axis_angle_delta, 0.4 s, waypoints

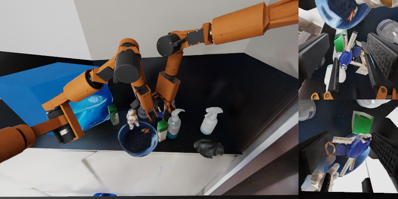R 480 -53 203, -4 13 -99, -79 -61 -5, 58. L 442 -3 228, 16 -16 -97, 88 47 7, 55. Base. Camera 57 2 701, 71 -1 -70, -1 -100 1

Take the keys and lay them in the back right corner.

right gripper: 5.3
left position: -0.2 0.1 1.6; rotation: -0.14 -0.58 -0.80 0.2; gripper: 5.6
